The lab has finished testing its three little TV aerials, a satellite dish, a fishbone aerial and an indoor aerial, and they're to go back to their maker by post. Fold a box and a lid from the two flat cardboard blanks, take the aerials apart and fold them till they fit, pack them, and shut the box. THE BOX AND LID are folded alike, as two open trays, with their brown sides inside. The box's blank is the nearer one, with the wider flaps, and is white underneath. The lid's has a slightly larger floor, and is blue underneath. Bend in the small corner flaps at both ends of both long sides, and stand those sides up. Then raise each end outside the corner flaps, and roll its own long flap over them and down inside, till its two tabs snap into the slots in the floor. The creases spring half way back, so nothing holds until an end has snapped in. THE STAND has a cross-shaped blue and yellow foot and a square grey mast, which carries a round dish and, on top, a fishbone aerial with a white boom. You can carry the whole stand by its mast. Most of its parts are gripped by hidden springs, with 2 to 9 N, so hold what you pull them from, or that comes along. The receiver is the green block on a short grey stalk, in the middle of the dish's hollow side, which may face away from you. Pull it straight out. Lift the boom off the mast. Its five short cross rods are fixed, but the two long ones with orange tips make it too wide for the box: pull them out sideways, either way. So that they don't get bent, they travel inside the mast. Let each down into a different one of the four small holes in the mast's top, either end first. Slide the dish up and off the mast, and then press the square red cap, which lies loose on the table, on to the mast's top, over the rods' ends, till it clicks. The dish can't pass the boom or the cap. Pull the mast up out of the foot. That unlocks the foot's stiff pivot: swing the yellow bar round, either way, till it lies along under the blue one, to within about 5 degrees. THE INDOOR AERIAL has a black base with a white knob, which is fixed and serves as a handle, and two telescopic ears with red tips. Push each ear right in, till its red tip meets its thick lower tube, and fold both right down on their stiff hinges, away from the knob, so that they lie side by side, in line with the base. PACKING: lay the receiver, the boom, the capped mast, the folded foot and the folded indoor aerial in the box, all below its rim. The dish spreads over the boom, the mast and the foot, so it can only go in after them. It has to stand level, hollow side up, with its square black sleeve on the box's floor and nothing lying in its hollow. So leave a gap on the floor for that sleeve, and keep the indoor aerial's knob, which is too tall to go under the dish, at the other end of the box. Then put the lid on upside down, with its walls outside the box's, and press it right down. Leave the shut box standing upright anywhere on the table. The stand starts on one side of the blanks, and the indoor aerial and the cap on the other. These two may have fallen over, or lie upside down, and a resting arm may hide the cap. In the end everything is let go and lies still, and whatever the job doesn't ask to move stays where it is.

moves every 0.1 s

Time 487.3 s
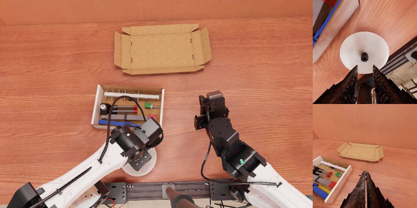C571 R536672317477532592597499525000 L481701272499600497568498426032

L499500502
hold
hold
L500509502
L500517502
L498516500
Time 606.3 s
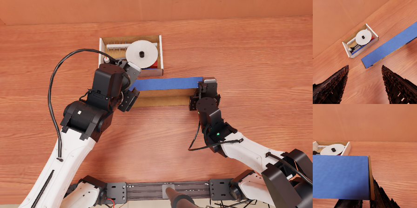C571 R539689337494535593600499507008 L474659324513576563581529449072

R498505498 L512503513485535513505
R498505498 L513503513486536510500
R498505498 L513504514486537506506
R499505498 L514504515487538502500
R499505498 L515505516488538497506
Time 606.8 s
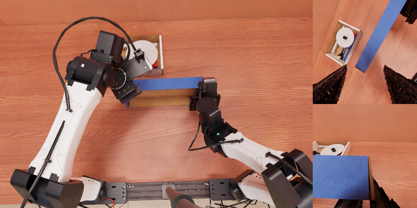C571 R539689337494535593600499507008 L479662327526592529546515412081

R498505498 L516506516488539493500
R498505498 L517506515490538488506
R499505498 L517507517491538483505
R498505498 L512503513497526485500
R498505498 L507500511502516489500
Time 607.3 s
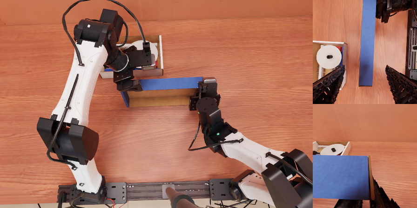C571 R539689337494535593600499507008 L486666332545589497506494400088

R499505498 L502496505504507494500
R499505498 L498495505503503497500
R499505498 L496499504
R498505498 L495500505
R498505498 L494501504
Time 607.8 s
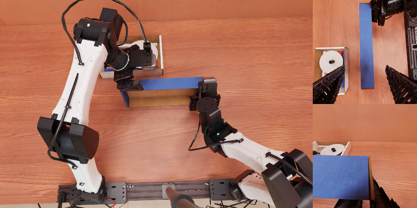C571 R539689337494535593600499507008 L487665332548588497500496400088

R499505498 L494501504
R499505498 L494501504
R499505498 L494501504
R498505498 L494501504
R498505498 L495501504
R499505498 L497501503
R499505498 L498501502
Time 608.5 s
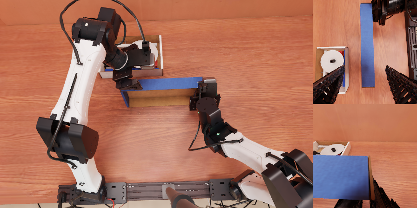C571 R539689337494535593600499507008 L486664333548587498501497400088

R499505498 L498502502
R498505498 L498503502
R498505498 L498503502
R499505498 L498503502
R499505498 L498503502
R499505498 L498503502
R499505498 L498502502
R498505498 L498502502
R499505498
R499505498
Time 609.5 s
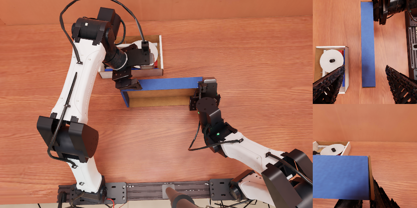C571 R539689337494535593600499507008 L486665333548588497501496400088

R498505498
R498505498 L504509499
R499505498 L508518497500499499500
R499505498 L510525492
R499505498 L510520488
R499505498 L511509487
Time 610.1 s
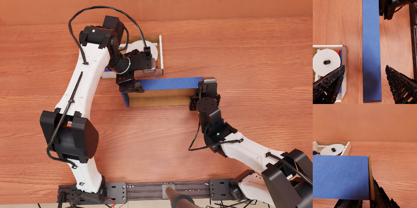C571 R539689337494535593600499507008 L487675334549587496502494400088

R498505498 L509500488
R499505498 L508499489
R499505498 L507501490501499499500
R498505498 L508502490
R499505498 L508502490
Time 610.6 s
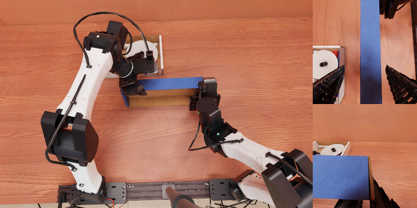C571 R539689337494535593600499507008 L489678333549587497503495400088

R499505498 L508501490
R499505498 L508501490
R499505498 L507499490
R499505498 L506497491
R498505498 L505495491
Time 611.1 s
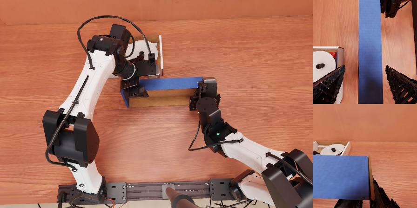C571 R539689337494535593600499507008 L490681332549587496503494400088

R499505498 L504494492
R499505498 L504493492
R499505498 L504494492
R499505498 L504493492
R498505498 L504494492
R499505498 L504493492
R499505498 L504494492
R498505498 L504493492
R499505498 L504494492
R499505498 L504494492
R498505498 L504493492
R499505498 L504493492
R499505498 L504493493
R499505498 L504493493
R498505498 L504493493
R499505498 L504493493
R499505498 L504493493
R499505498 L504495494
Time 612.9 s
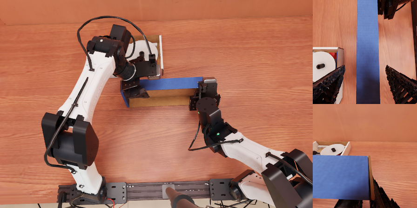C571 R539689337494535593600499507008 L491679331549587497503495400088

R499505498 L502498496
R499505498 L501501498
R499505498 L500502498
R498505498
R499505498
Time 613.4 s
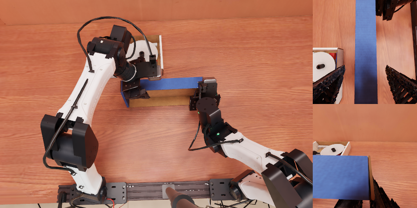C571 R539689337494535593600499507008 L491679330549587497503495400088

R499505498
R499505498 L500500499500499500495
R498505498 L500500500500499500495
R498505498 L500500500500500500490
R499505498 L500500500500500500490
R499505498 L500500500500500500490
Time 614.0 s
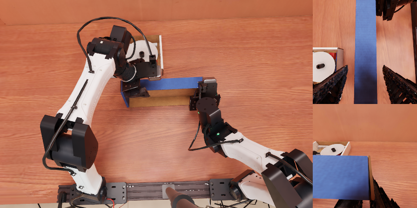C571 R539689337494535593600499507008 L491679330550587498504495400074

R499505498 L500500500500500500490
R499505498 L500500500500500500490
R499505498 L500500500500500500490
R498505498 L500500500500500500490
R499505498 L500500500500500500490
